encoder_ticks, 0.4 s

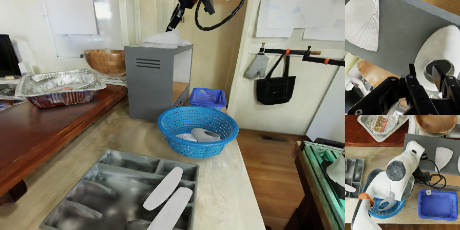R joints -8 6 0 -102 -8 146 -26, 731 -104 410, 58 -15 -80, -29 88 -38, 27. Camera 403 608 401, 35 -83 -44, -92 -40 4
1959,2114,2053,883,1959,3704,1747,27

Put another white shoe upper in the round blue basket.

1957,2117,2055,888,1959,3699,1747,27
